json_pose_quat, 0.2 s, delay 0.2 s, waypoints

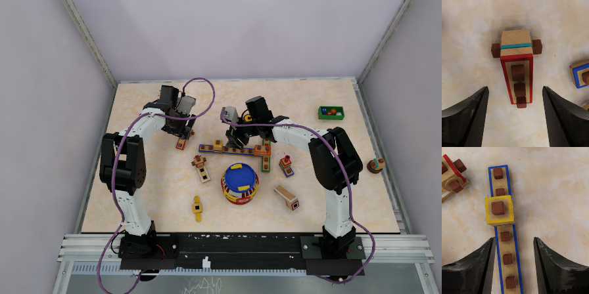R 385 31 74, 17 81 -57, 98 -22 -2, 44. L 425 223 59, 40 -19 -90, -45 -90 0, 62. Camera -157 25 959, 50 4 -87, 1 -100 -4
{"right": {"position": [0.385, 0.031, 0.074], "rotation": [0.296, -0.693, -0.551, -0.358], "gripper": 0.044}, "left": {"position": [0.425, 0.223, 0.059], "rotation": [0.050, 0.948, -0.223, 0.223], "gripper": 0.062}}

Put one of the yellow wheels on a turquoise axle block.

{"right": {"position": [0.465, -0.039, 0.084], "rotation": [0.166, -0.816, -0.331, -0.444], "gripper": 0.083}, "left": {"rotation": [0.050, 0.949, -0.220, 0.222], "gripper": 0.063}}
